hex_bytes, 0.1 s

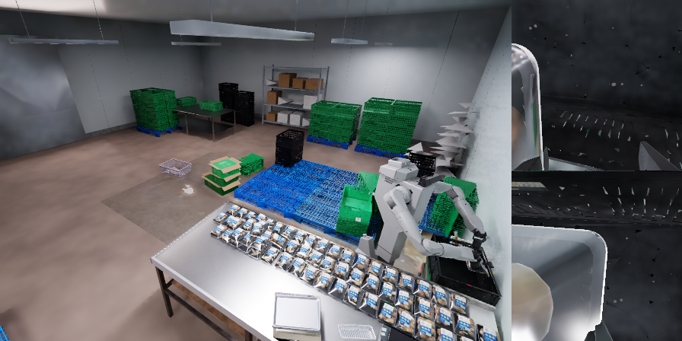R 1816 1631 1387, 52 85 -1, -37 21 -90, 0. L 1918 1637 1561, -11 97 -23, 45 26 85, 53. Base. Camera 1727, 0 45 89, 100 0 0

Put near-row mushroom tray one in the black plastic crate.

7FC7818158338027F9FFF8167F17F682680B805658800800800
